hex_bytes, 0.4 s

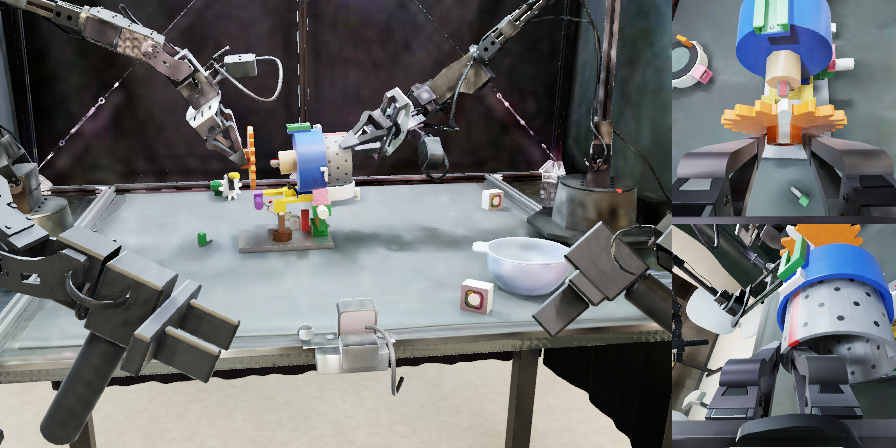R 20 198 1071, -76 33 -56, -18 72 67, 4. L -159 215 1068, 55 80 23, 18 16 -97, 30. Camera 369, 0 30 95, 100 0 0

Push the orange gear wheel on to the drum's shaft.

81A806837800800800FFF800800800800800800FFF
